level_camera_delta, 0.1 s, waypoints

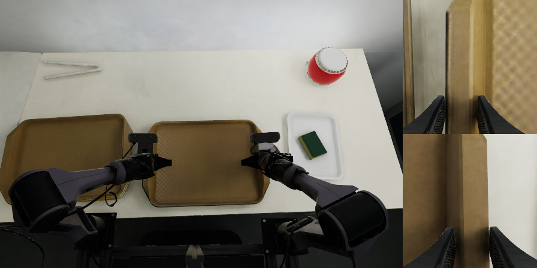R 239 875 253, 11 92 39, 99 -13 3, 29. L -166 875 240, -13 93 34, 99 12 4, 29. Camera 942, 2 93 36, 100 -2 0

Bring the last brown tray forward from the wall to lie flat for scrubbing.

R502522492497500500471 L496520490498501502471
